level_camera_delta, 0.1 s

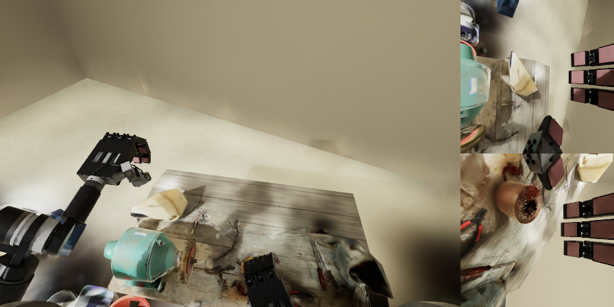R 95 824 223, -77 40 50, 41 -29 87, 51, tips -26 91 162, -28 142 169, -35 165 146, -31 184 120. L -297 574 493, 84 33 43, 51 -25 -82, 65, tips -26 -97 159, -18 -165 176, -26 -185 150, -24 -204 122. Base. Camera 1013, 0 71 71, 100 0 0

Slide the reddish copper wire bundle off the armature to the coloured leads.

R500500500500500500499t499500500m500500500 L500500500500500500499i500500500m500500500r500500500 B510501502
